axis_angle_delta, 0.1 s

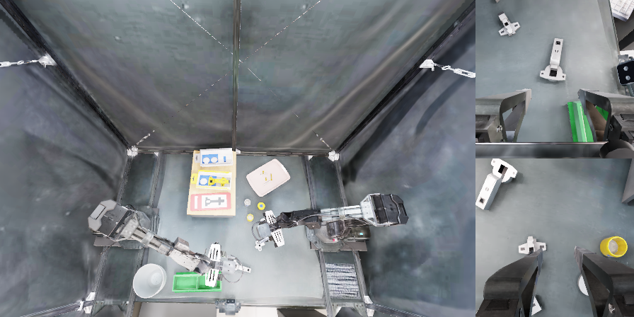R -35 -129 92, -17 56 -81, 95 31 1, 33. L -168 30 87, -4 -49 -87, -100 10 0, 62. Camera -164 1 1135, 44 -2 -90, 1 -100 3

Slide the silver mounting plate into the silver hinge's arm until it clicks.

right position: -1.2 -1.8 -2.3; rotation: -0.76 -0.19 0.63 3.2; gripper: 3.4
left position: 0.0 0.0 0.0; rotation: 0.41 -0.64 -0.65 0.1; gripper: 6.2
